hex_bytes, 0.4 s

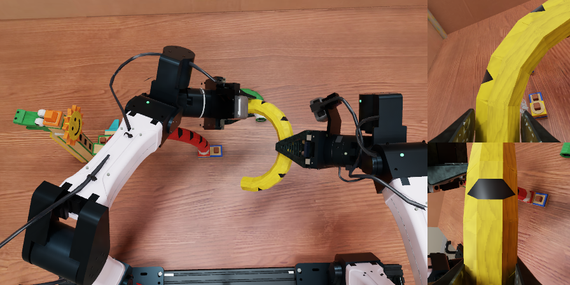R 129 664 230, -79 56 26, 61 75 26, 28. L 65 677 323, 93 36 10, -4 36 -93, 34. Camera 908, -1 94 34, 100 1 0

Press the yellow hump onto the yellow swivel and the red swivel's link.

7F88067FD7FF7F9809FFF80F7F37FA8097FF81A5B4
